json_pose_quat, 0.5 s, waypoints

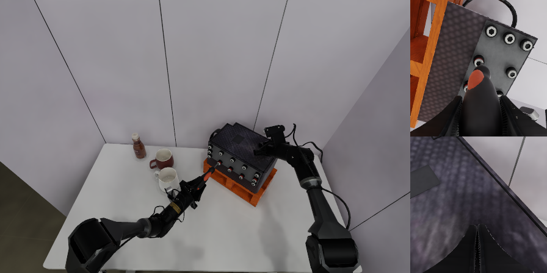R 492 -209 265, 71 30 -64, 39 -92 -1, 0. L 354 29 174, 79 -61 4, 19 31 93, 32. Camera -66 8 901, 68 2 -74, 6 -100 3
{"right": {"position": [0.492, -0.209, 0.265], "rotation": [0.089, -0.887, -0.177, -0.417], "gripper": 0.000}, "left": {"position": [0.354, 0.029, 0.174], "rotation": [0.695, 0.553, 0.416, 0.195], "gripper": 0.032}}

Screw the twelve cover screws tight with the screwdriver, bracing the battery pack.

{"right": {"position": [0.491, -0.209, 0.257], "rotation": [0.088, -0.892, -0.180, -0.404]}, "left": {"position": [0.355, 0.025, 0.172], "rotation": [0.691, 0.559, 0.415, 0.193], "gripper": 0.000}}
